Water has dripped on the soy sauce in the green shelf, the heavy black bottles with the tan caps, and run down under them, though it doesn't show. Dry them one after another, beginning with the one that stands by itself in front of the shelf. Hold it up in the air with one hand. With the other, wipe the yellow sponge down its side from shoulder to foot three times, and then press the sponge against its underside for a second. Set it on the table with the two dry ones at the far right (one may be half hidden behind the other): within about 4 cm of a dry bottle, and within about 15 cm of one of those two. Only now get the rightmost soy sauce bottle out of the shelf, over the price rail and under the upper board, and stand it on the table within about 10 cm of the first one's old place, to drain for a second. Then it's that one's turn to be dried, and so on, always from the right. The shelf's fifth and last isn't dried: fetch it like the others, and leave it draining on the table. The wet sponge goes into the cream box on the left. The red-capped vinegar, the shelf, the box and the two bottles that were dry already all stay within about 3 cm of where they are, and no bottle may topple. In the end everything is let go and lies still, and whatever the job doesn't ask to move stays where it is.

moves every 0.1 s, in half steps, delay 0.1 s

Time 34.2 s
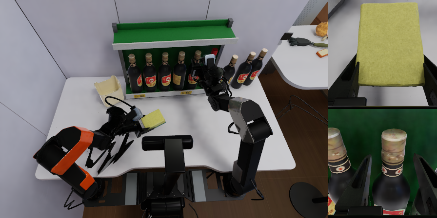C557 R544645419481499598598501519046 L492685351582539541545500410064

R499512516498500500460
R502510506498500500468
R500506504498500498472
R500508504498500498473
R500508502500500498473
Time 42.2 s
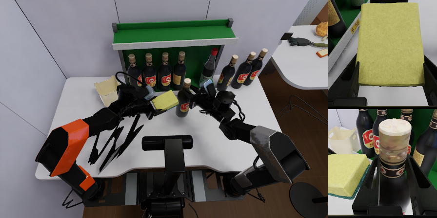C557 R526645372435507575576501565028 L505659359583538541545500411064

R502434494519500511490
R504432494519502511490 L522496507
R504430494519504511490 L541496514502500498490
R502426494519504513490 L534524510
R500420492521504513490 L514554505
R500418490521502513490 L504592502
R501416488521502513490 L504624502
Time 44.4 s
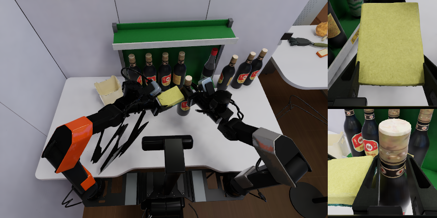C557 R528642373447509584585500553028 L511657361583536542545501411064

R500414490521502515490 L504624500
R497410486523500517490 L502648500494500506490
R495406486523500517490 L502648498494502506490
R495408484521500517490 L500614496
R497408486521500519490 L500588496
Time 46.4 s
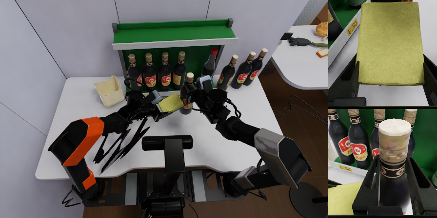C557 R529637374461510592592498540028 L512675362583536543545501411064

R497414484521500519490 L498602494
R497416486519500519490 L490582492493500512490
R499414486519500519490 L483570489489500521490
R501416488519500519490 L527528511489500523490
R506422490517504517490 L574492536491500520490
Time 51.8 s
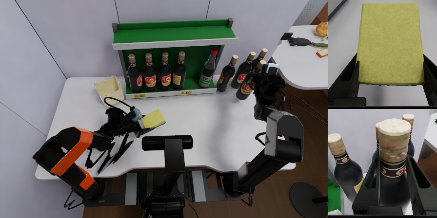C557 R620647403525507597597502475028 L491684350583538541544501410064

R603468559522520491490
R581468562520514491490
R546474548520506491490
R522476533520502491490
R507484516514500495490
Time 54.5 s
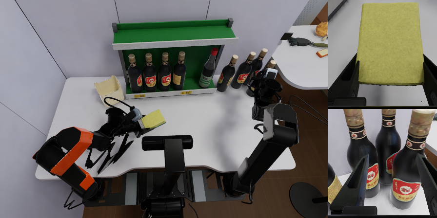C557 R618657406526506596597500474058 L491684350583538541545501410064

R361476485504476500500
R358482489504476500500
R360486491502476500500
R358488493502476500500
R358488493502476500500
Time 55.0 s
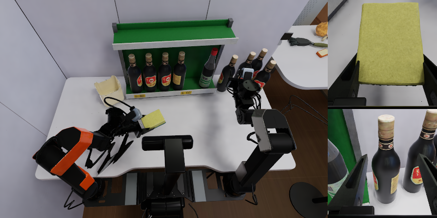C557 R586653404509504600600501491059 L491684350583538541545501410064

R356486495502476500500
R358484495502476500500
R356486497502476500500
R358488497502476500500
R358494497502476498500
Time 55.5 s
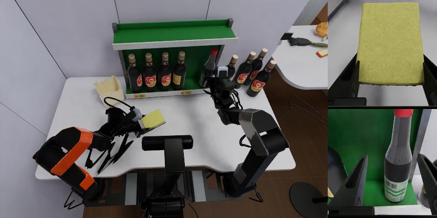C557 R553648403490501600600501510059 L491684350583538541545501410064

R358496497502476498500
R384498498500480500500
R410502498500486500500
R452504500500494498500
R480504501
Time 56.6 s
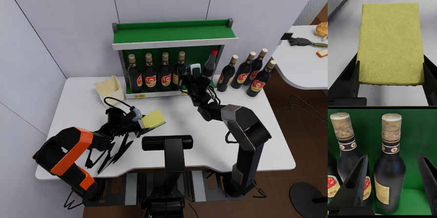C557 R526645407476498597597501524059 L491684350583538541545501410064

R482520587496500498486
R489518556498500498460
R497516526498502500460
R500514506498500500467
R500508502498500498473
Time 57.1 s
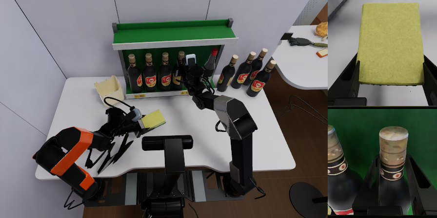C557 R525646417476499597597501524028 L491684350583538541545501410064

R500508502498500498473
R500508502498500500473
R500508502
R500508502
R500476498506500502490
R504444492514500507490
R505416488516500509490
R505394486517500511490
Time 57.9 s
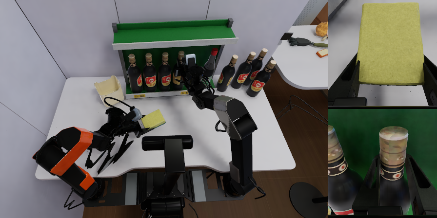C557 R524646418476500597597501524028 L491684350583538541545501410064

R507364478517500511490
R511334471521500511490
R515338439525498515490
R518352409529498517490
R520390373525496515490
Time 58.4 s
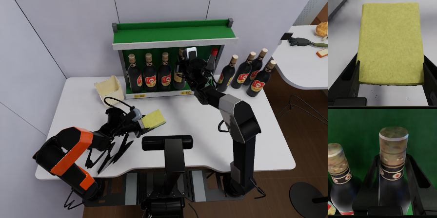C557 R526637413477503597597499523028 L491684350583538541545501410064

R517418353521492515490
R515444349521476515490
R513454354523462515490
R512476368525450513490
R514498383523442513490
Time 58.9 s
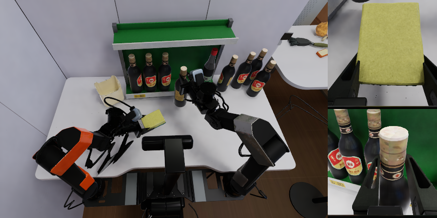C557 R524645382453504588588500547028 L491684350583538541545501410063

R518506421523458513490
R520508451521474511490
R513500477518488509490
R506496490514496509490
R502500500508500504490
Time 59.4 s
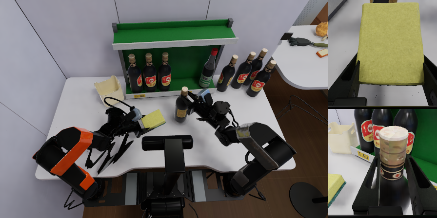C557 R526656372435500576576501565028 L491684350583538541545501410063

R500522504496500498490
R500520502496500496523
R502510500498500498523
R502506500498500498518
R502504498
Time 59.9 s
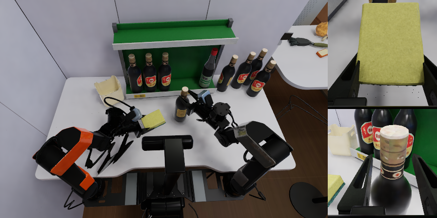C557 R526657372435500576576500565048 L491684350583538541545501410063

hold
hold
hold
R500500500 L506484504
R500500502 L512468511
R498500504496500498500 L519444519
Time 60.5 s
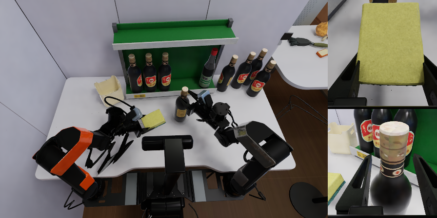C557 R526658372435501576576501565048 L492683352582539541545500411063

R498500504 L525428521
R498494504498500498500 L529418521
R498492504 L529416521
R498492504500500498500 L535422524
R498492504 L537430524
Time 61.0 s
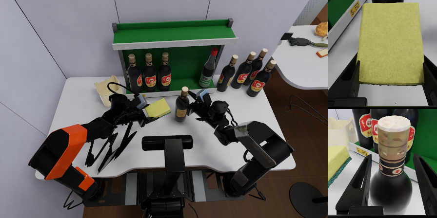C557 R526659373435506576576501565048 L498665357582538542545500411063

R498492502500500500460 L535450520
R500492500500500500460 L531472516
R500494500502500500465 L518490507
R500494500502500500473 L508498502
R500478500506500504473
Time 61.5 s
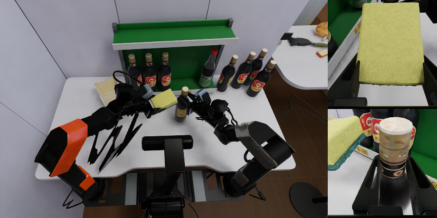C557 R525659373435507575576501566028 L503658360583537542545501411063

R500460500510500506473
R502434498516500509490
R502408496521500513490
R504362494521500513490
R504318492523500513490
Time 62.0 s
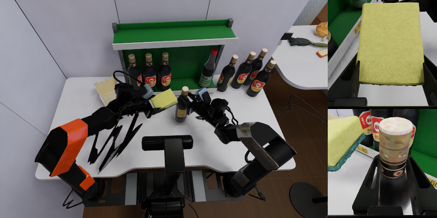C557 R525659373435513575576502565027 L503658360583538542545501411063

R504322490529500517490
R505354486533500520490
R505406488525500515490
R502436492517500511490
R502436492517500511490
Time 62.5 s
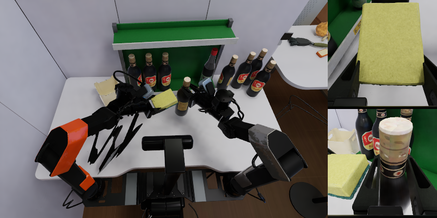C557 R525645373435508576576501565027 L503658360583538542545501411063

R502430492519500513490
R502428492521500513490
R502428492521500513490
R502428492521500513490
R504426494521502513490 L524500507
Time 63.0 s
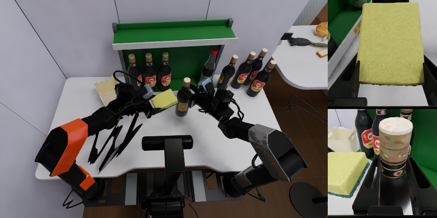C557 R525645373435508576576501565027 L503658360583538542545501411063

R502424494521502513490 L545502514
R502422492521504513490 L537530512
R502420492521504513490 L516556505
R500416490521502513490 L504594502
R499410488521500515490 L504624500
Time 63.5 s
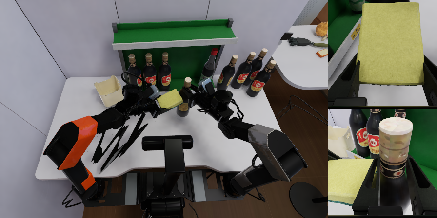C557 R527647374440511579579500561027 L510663363584533543545503411063

R495400486525500517490 L502648500492500508490
R493392484527500519490 L502654498490500510490
R493396484525498519490 L502614496496500504490
R495402484523498517490 L500586494
R495404484523500517490 L479520485
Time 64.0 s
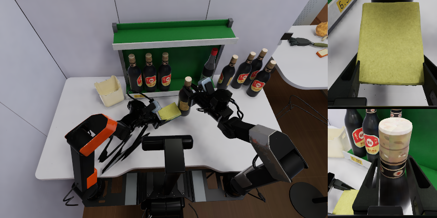C557 R527645375442511581581500558027 L510691363583537542545501411063

R497404484523500517490 L457466476
R497406486523500517490 L465384482
R502412490523504515490 L478334497
R504414490521504515490 L500316506506500496490
R502416490521502515490 L510320510506500496490
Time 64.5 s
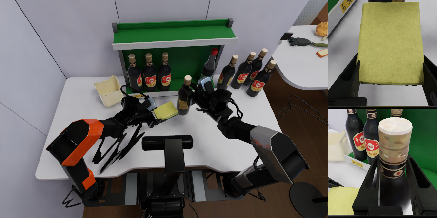C557 R527643374444509582583500556027 L505670359582540541545499411063

R502412490521504515490 L521382515
R502410490521504517490 L531442520
R501410488521502517490 L523518511
R501412488521502515490 L512560507
R503412488521504515490 L502598502
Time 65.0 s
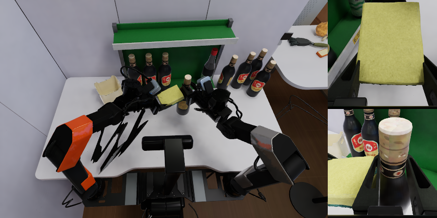C557 R527642374448510584585500553027 L510656363583536542545502411063

R501406486523502517490 L504628502
R497398486525498519490 L502650500492500506490
R493392484527498521490 L502654498492500508490
R495396482525498521490 L500616496496500504490
R495402482523500519490 L500586494
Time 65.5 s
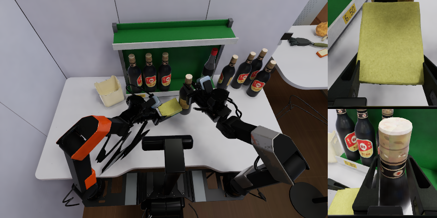C557 R528642375451511587587499549027 L511684363583537542545501411063

R497404484523500519490 L479520485
R497404486523500519490 L457466476
R501408486521502519490 L463384482
R505410488521504517490 L476334495
R505414488521502517490 L498318504506500496490
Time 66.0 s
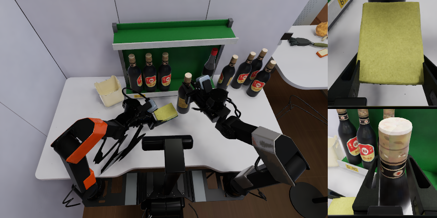C557 R527639374453509588588499547027 L505675359582541540545499411063

R503414488521502517490 L510320510506500496490
R504414490519504517490 L523382517
R504412490519504517490 L533440520
R505414488521502517490 L525520511
R505414488521502517490 L514562507
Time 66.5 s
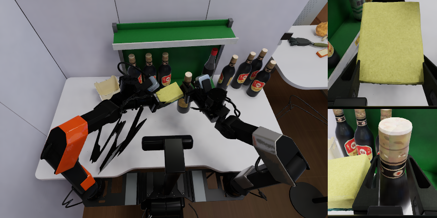C557 R527638374456509589590499545027 L510650362583537542545502411063

R505414488519504517490 L504598502
R501410486521502519490 L504628502
R497402484523500521490 L502650500492500506490
R493400484523498521490 L502650498492500506490
R493402484523498521490 L500624496496500504490
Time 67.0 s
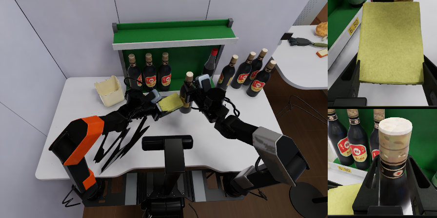C557 R528638375461510591592498539027 L511675363583536542545501411063

R497406484521500521490 L498604496
R499410486521500521490 L490584492491500514490
R499412486519500519490 L485570489487500523490
R501412486519502519490 L527528513489500523490
R505414488519504517490 L576488540491500518490
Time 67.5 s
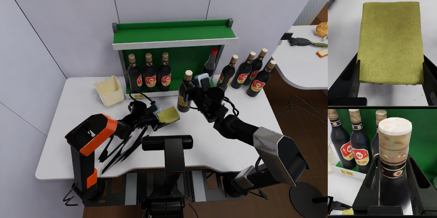C557 R527635374462509592592499538027 L510695363576551539546499411063

R504426490517504517490 L568454535500504506490
R502434492515502515490 L533442518504506498490
R502440494513502513490 L508450508506504496490
R502442494513504513490 L504456508506504494490
R502440494513504513490 L502466508506504494490
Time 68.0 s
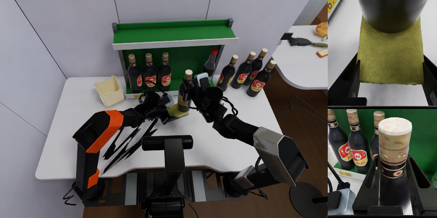C557 R527634374465509593594499535027 L520688367576555536543500410063

R500440494513504513490 L502470508506504494490
R502440494513504513490 L502470508506504494490
R502440494513504513490 L502470508504504494490
R502440494513504513490 L502470506504506492490
R502442494513504513490 L502470508506506494490
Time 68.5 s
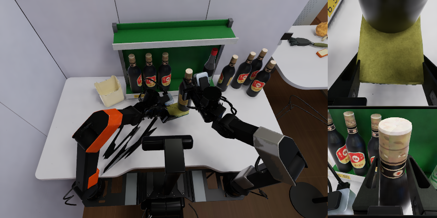C557 R527633374469509595595498532027 L520687367577555533539500408063

R502442494513504513490 L502470508506504494490
R502442494511504513490 L502470506504504494490
R502442494511502515490 L502470506506504494490
R502442494513502515490 L502470508506504494490
R504442494513504513490 L502472508506504494490
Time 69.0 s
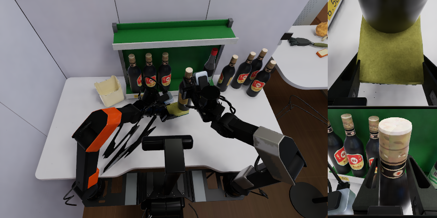C557 R527632374472509595596498529027 L519686367578555530536500407063

R502442494513504513490 L502470508506506494490
R504428490515504517490 L496498502502506496490
R507416488517504519490 L488528497500504500490
R514416493517502519490 L490524500
R524418495517500519490 L492514502
